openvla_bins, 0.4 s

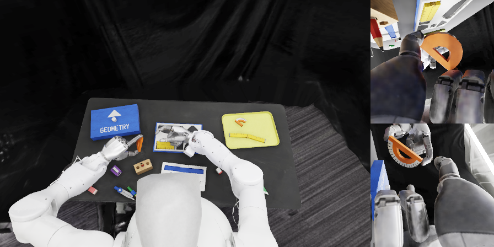R -124 73 1086, -90 30 -32, 42 40 -81, 62, tips -53 -62 202, -51 -134 201, -22 -77 99, -3 -78 93, 16 -85 82. L -238 100 1087, 62 -21 76, 26 -85 -45, 80, tips -59 50 200, -63 145 198, -28 75 100, -8 77 94, 9 86 86. Camera 1154, 0 -43 -90

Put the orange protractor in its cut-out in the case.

128 127 128 128 128 128 173 128 128 128 128 128 128 128 128 128 128 128 128 128 128 128 143 126 124 129 143 112 193 128 128 128 128 128 128 128 128 128 128 128 128 128 128 128
